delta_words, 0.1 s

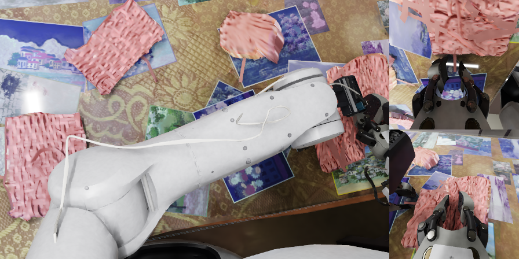R 475 822 253, -34 40 85, 93 -1 38, 22. L 348 854 205, 30 95 11, 32 1 -95, 22. Camera 865, 18 96 22, 98 -18 0

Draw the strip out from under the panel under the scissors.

R right 1 down 6 near 3 tipnear 1 open 1 L left 2 down 3 near 2 tipaway 0 close 22
